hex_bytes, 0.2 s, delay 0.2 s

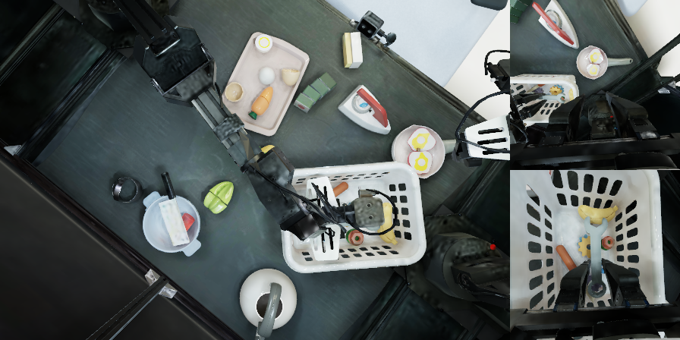R 174 697 -51, 54 83 -12, 5 -17 -98, 20. L 376 567 75, 0 100 -1, 99 0 13, 41. Camera 757, 0 100 8, 100 0 0

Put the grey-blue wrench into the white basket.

8038037FD8057FE808FFF8008008008008008004E7
